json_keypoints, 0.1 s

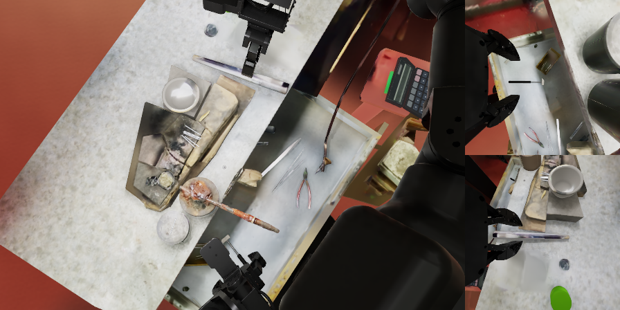R 375 -352 77, 3 15 -99, 20 -97 -14, 40. L 145 98 -65, 13 -5 -99, -34 -94 0, 90. Camera 212 8 875, 10 -17 -98, -86 -51 0
{"right": {"points": [371.8, -370.2, 195.1, 369.3, -323.0, 80.9, 381.5, -380.9, 72.3]}, "left": {"points": [130.0, 103.7, 54.4, 126.7, 46.1, -64.5, 164.0, 150.2, -64.5]}}

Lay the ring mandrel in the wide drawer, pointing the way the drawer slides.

{"right": {"points": [379.0, -372.3, 196.0, 376.5, -325.4, 81.6, 387.8, -384.0, 73.2]}, "left": {"points": [130.1, 103.9, 54.3, 126.9, 46.4, -64.5, 164.1, 150.1, -64.7]}}
